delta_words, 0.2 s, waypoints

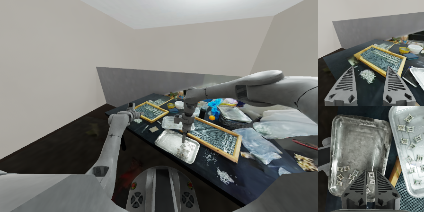R 196 574 531, -1 100 -1, 42 1 91, 33. L -212 456 751, 0 44 90, 100 0 0, 119. Base. Camera 595, 0 45 89, 100 0 0

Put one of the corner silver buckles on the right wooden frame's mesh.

R right 1 down 3 tipaway 0 open 1 L right 0 B500500500
